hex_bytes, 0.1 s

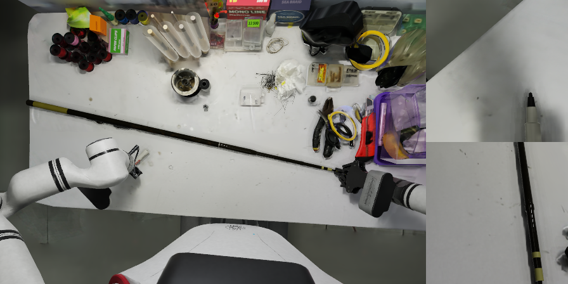R 293 843 -137, -45 89 10, 22 0 98, 5. L -312 840 -125, -20 96 -18, -68 0 73, 16. Camera 857, -8 99 -6, 100 8 0

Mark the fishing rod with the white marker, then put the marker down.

800800800800800800FFF800800800800800800FFF
